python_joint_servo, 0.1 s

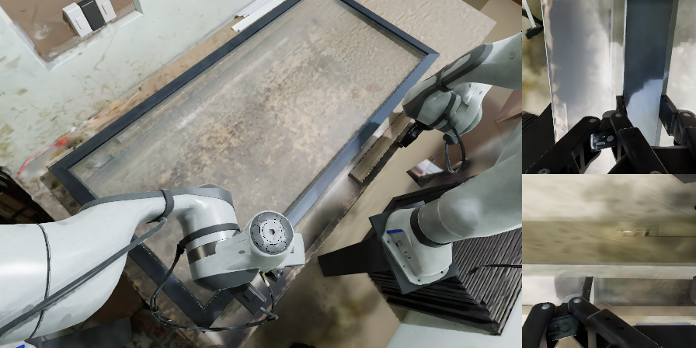R joints -3 10 -18 -164 24 173 -75, 306 -724 6, 0 0 -100, -53 85 0, 88. L joints -71 33 -16 -104 8 135 -31, 42 -80 85, -5 1 -100, 85 53 -4, 36. Camera 3 1 868, 32 -20 -93, -29 -95 10
right.servo_j([-0.048, 0.178, -0.308, -2.865, 0.426, 3.026, -1.313])
right.gripper.move(0.088)
left.servo_j([-1.234, 0.575, -0.286, -1.814, 0.141, 2.351, -0.543])
left.gripper.move(0.036)

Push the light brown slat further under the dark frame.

right.servo_j([-0.146, 0.180, -0.179, -2.848, 0.548, 3.036, -1.404])
left.gripper.move(0.000)
